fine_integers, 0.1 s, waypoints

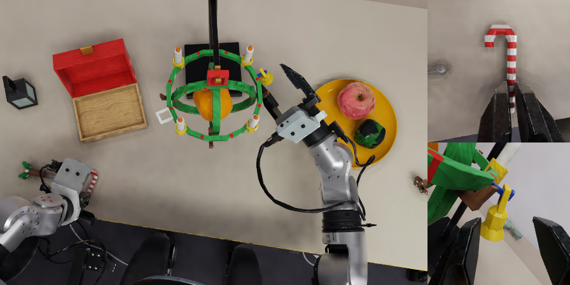R 420 -65 185, 68 73 10, 55 -60 58, 46. L 174 253 13, 32 -6 -94, -15 -99 1, 6. Camera 136 -17 828, 23 5 -97, 19 -98 0
41992,-6541,18500,-15095,-13274,-22174,4583,17397,25253,1273,30570,-2358,5162,595

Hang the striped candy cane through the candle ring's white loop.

40430,-7570,18803,-14988,-13221,-22160,4624,17838,25025,4216,30540,-2427,5286,0
